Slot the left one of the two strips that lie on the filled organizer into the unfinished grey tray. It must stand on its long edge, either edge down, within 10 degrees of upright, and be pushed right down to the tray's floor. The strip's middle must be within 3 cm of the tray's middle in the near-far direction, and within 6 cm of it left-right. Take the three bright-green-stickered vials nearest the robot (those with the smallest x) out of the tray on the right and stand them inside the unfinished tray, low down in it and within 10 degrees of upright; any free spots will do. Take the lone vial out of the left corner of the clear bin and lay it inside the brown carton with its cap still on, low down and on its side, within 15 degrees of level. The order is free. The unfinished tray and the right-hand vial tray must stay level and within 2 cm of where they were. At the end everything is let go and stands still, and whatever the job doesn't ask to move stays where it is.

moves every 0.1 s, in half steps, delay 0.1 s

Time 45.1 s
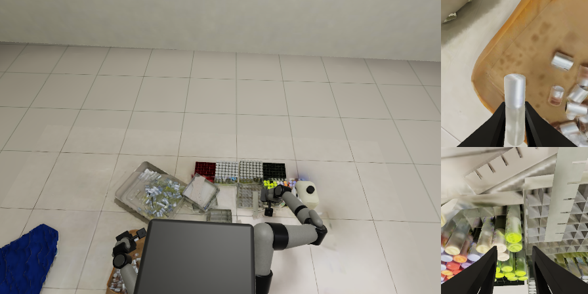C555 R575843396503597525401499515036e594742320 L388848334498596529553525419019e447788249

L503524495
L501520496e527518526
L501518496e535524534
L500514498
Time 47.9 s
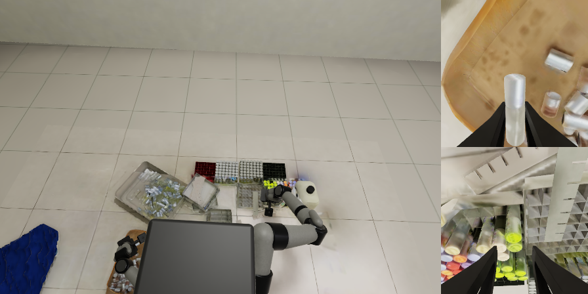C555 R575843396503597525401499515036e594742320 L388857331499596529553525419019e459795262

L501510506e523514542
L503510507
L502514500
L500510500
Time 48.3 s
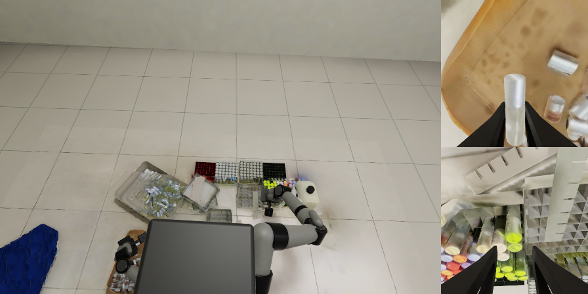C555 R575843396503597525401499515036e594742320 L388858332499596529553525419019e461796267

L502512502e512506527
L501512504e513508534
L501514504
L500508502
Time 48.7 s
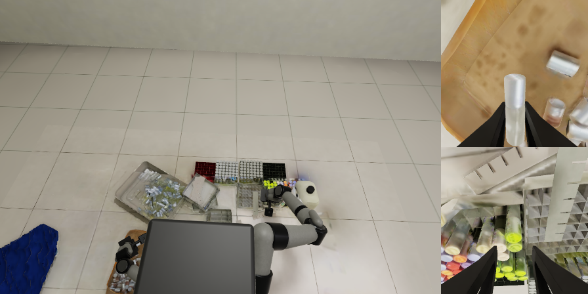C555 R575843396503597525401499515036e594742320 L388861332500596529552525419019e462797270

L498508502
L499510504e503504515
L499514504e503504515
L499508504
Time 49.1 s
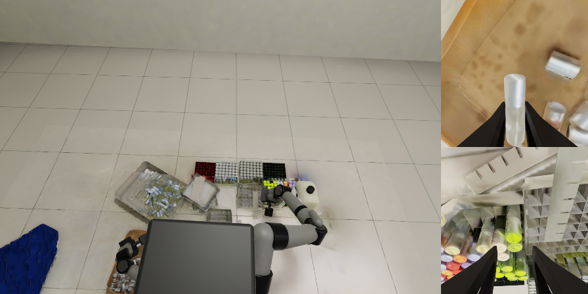C555 R575843396503597525401499515036e594742320 L388863332500596529552525418019e462797271

L500508502
L500512502
L500516502
L501514504
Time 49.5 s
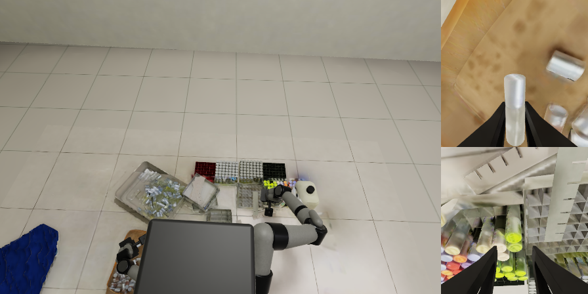C555 R575843396503597525401499515036e594742320 L388865331499596529553525419019e462797272

L503512507
L500500500
L500500500
hold
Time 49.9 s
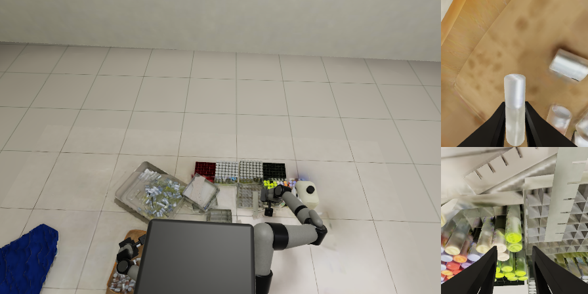C555 R575843396503597525401499515036e594742320 L387865332498596529553526419019e462798272

hold
L502500502502500500514
L502500502502500500513
L502500502500500500509
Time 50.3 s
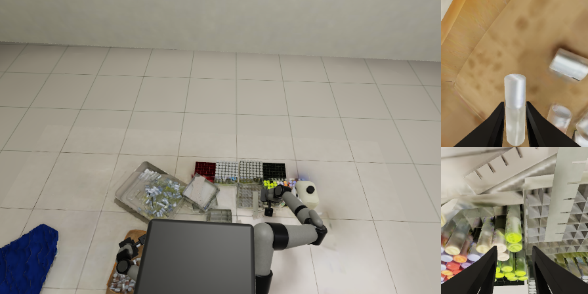C555 R575843396503597525401499515036e594742320 L387865332498596529553526419030e462798272

hold
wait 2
L501462488
Re500500500 L501462488e507494479
Re500500500 L497478493e508498492
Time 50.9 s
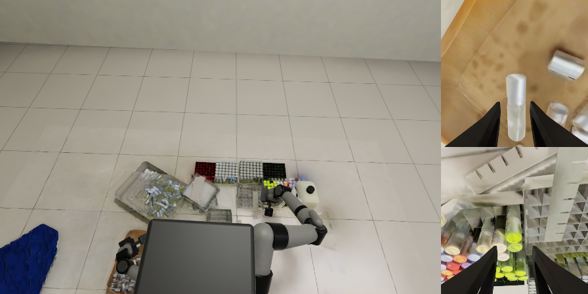C555 R575843396503597525401499515036e594742320 L387858333498595531552527419031e462797272

Re500500500 L503508488e500498490
Re500500500 L503506495e505500503
Re500500500 L501504496e500498492
Re500500500 L501504496e503500503
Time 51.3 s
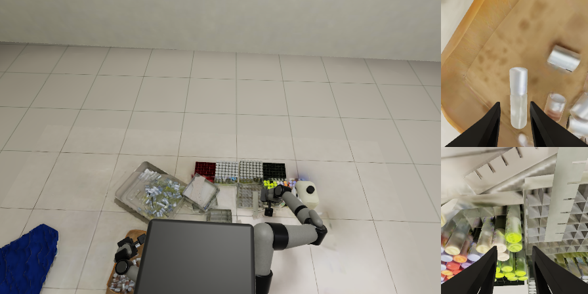C555 R575843396503597525401499515036e594742320 L387859331498595530552526419031e463797270

Re500500500 Le499498494
Re500500500 Le503500503
Re500500500 Le499498494
Re500500500 Le503500503
Re500500500 Le499498494
Re500500500 Le503500503
Re500500500 Le499498494
Re500500500 Le503500503
Re500500500 Le499498494
Re500500500 Le503500503
Re500500500 Le499498494
Re500500500 Le503500503
Re500500500 Le499498494
Re500500500 Le503500503
Re500500500 Le499498494
Re500500500 Le503500503
Re500500500 Le499498494
Re500500500 Le503500503
Re500500500 Le499498494
Re500500500 Le503500503
Re500500500 Le499498494
Re500500500 Le503500503
Re500500500 Le499498494
Re500500500 Le503500503
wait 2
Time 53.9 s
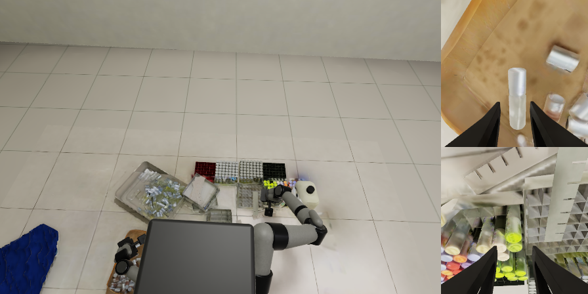C555 R575843396503597525401499515036e594742320 L387860331499595530552526419031e463797270

hold
L499502496
hold
hold
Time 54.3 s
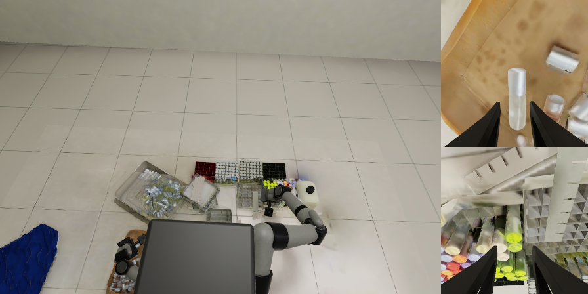C555 R575843396503597525401499515036e594742320 L387860331499595530553526419031e463797271

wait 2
R500506500
R500512500
R500512498
R500512500500500498500
R501512504
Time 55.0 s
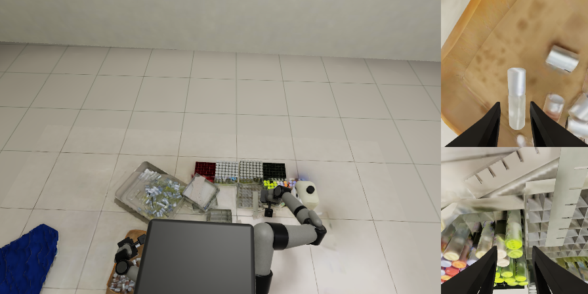C555 R575844396503597525401500515036e593743320 L387860331499595530553526419031e463797271

R501512504
R502514502
R503512505
R501510506
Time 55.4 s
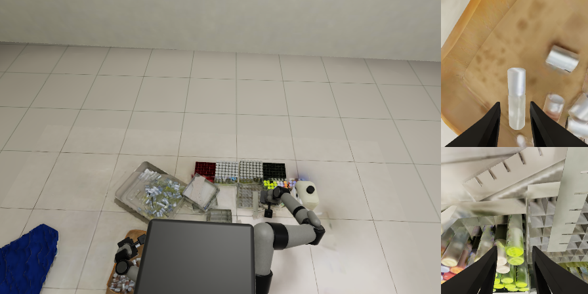C555 R575847396505597525401501515036e592745321 L387860331498595530553526419031e463797271

R499510506
R498512508
R499512506
R499508506
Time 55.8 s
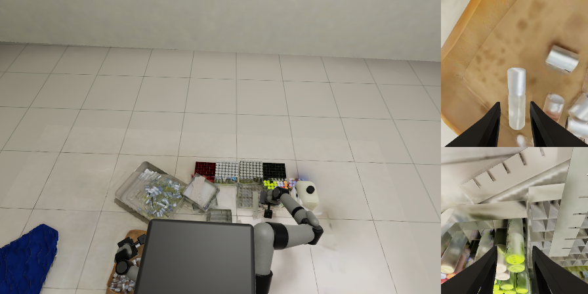C555 R575850396504597525401501515036e592746321 L387860331498595530553526419031e463797271

R501506504
R503502507502502500495
R501502504502502502495
R501500506502500502490
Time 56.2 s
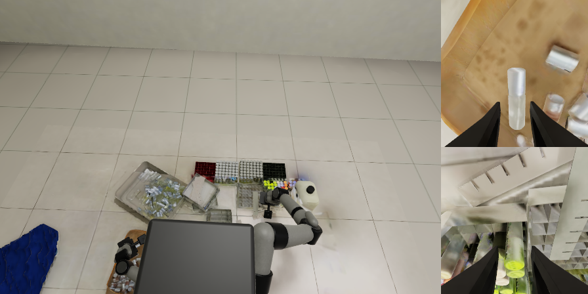C555 R575851396504597525401500515031e591747321 L387860331498595530553526419031e463797271

R501500504502500500490
R499498504502500500490
R499498504502500500490
R502500502500502500491
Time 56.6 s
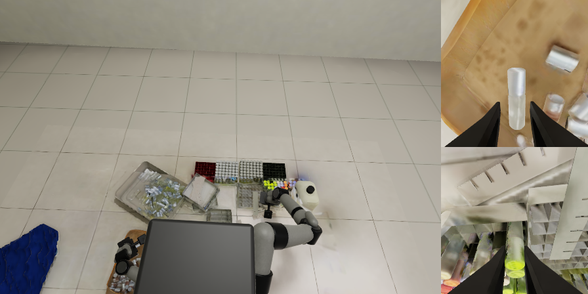C555 R575851396504597525401500515017e591747321 L387860331498595530553526419031e463797271

R502500502500502500492
R499498504502500500495
R499498504502500500495
R499498504500500500505
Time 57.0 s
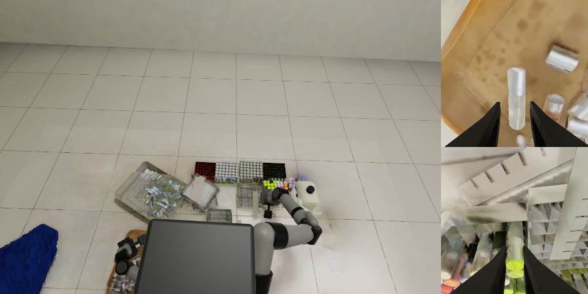C555 R575851396504597525401500515017e591747321 L387860331498595530553526419031e463797271

hold
R499498504
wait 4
R500476502
R500456502
R498436502
R501428506
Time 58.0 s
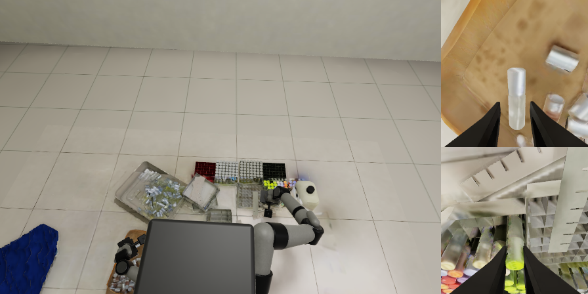C555 R575844397504597525401500516017e593743320 L387860331498595530553526419031e463797271

R482418498502496498500
R467410491500494498500
R448442484500490500500
R442478485500488498500
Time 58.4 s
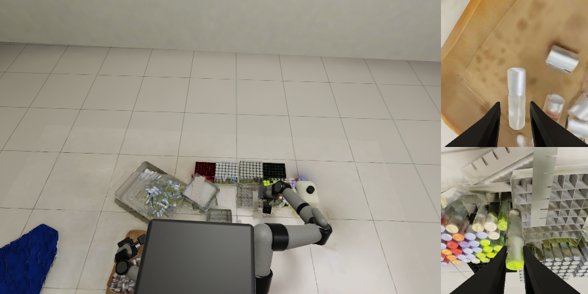C555 R568828397502596527401499512017e596735319 L387860331498595530553526419031e463797271

R431502479498486498500
R449506481498490500500
R443498491502490500500
R438500486500490500500
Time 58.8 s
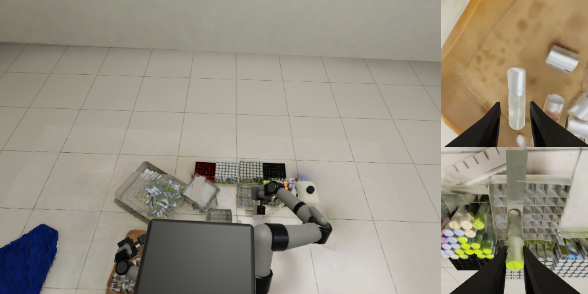C555 R558829394501597526400500505017e595735319 L387860331498595530553526419031e463797271

R420502480500488500500
R441498489502490500500
R443498489500490500500
R438498486500490500500e490522508
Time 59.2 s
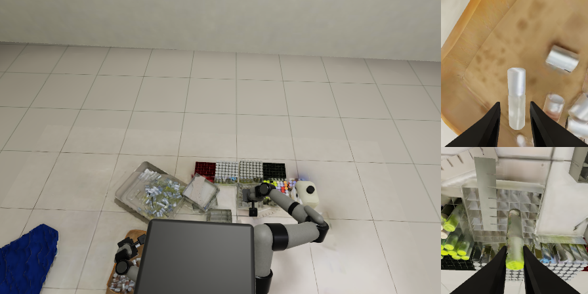C555 R547829391500597526400501498017e593737321 L387860331498595530553526419031e463797271

R420498482500486500500e487528512
R436502482500488502500
R446502486500490500500
R440500485500490500500
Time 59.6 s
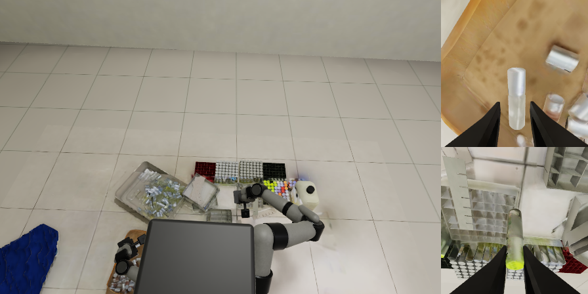C555 R535829390498596526400501491017e591741324 L387860331498595530553526419031e463797271

R418498480498486502500
R436498482498488502500
R442500483500488500500
R439502480500488498500
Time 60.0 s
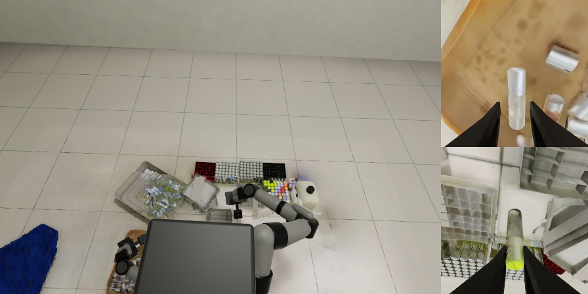C555 R523828388496596526401500484017e587744327 L387860331498595530553526419031e463797271

R421500476500486500500
R438496482500488502500
R442500483498488502500
R438502482498488500500
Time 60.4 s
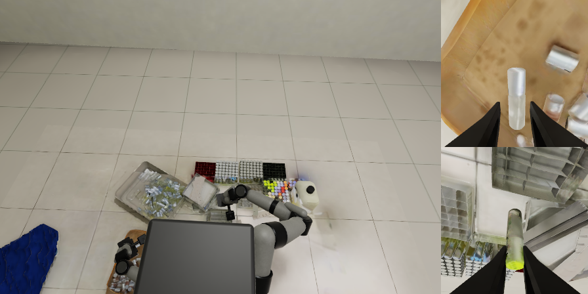C555 R511828385494596526403500477017e582748330 L387860331498595530553526419031e463797271

R431502481498488500500
R445502482498490500500
R469518485498494498500
R482530488
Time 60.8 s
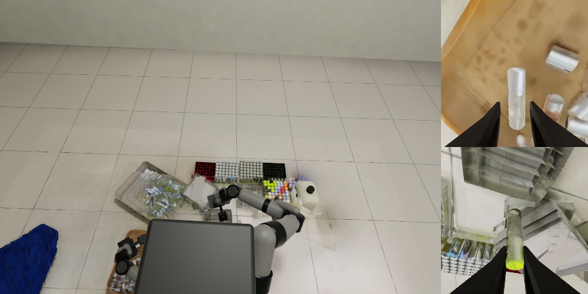C555 R499828384491596525404499471017e577751333 L387860331498595530553526419031e463797271

R488534487498496498500
R490526490
R488518491
R490518490
